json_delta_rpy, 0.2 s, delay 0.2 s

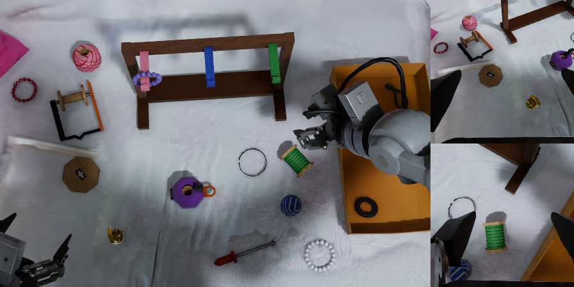R 557 -119 167, 41 32 -85, 62 -78 0, 77. L 304 332 278, 80 -21 -57, -29 -96 -4, 98. Camera 146 40 1229, 32 2 -95, 7 -100 0

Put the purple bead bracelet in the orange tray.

{"right": {"position": {"x": -2.7, "y": 46.2, "z": 14.8}, "rotation": {"roll": 5.0, "pitch": -4.1, "yaw": -4.1}, "grip": 0.79}}
